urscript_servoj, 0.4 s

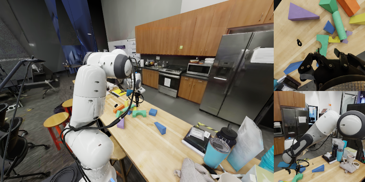R joints -4 20 15 -116 -7 136 73, 586 110 133, -2 1 -100, 85 52 -1, 65. Camera -103 -315 688, 77 47 -44, 50 -86 -5
servoj([-0.0675, 0.3568, 0.2547, -2.0170, -0.1144, 2.3725, 1.2699])
rq_move(69)

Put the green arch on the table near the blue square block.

servoj([-0.0488, 0.3952, 0.2388, -1.9768, -0.1367, 2.3858, 1.3151])
rq_move(70)
